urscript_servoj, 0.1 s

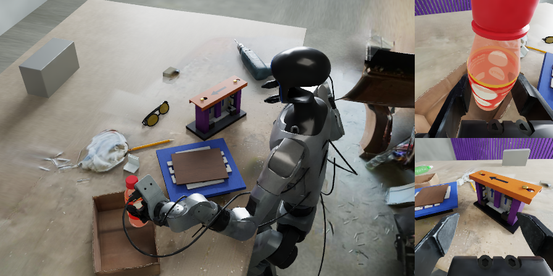R joints 18 -15 -71 -38 22 47 82, 163 -282 163, 89 38 -26, 37 -93 -7, 82. L joints -25 41 39 -7 4 54 -67, 343 309 158, 88 -30 -37, -32 -95 1, 46. Camera -112 938 1047, 28 -70 -66, -93 -38 0
servoj([0.3093, -0.2549, -1.2339, -0.6651, 0.3796, 0.8119, 1.4376]) # right
rq_move(0) # right
servoj([-0.4281, 0.7111, 0.6853, -0.1142, 0.0668, 0.9430, -1.1770]) # left
rq_move(111) # left

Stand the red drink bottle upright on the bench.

servoj([-0.4617, 0.7517, 0.6845, -0.1274, 0.0510, 0.9977, -1.2050]) # left
rq_move(161) # left
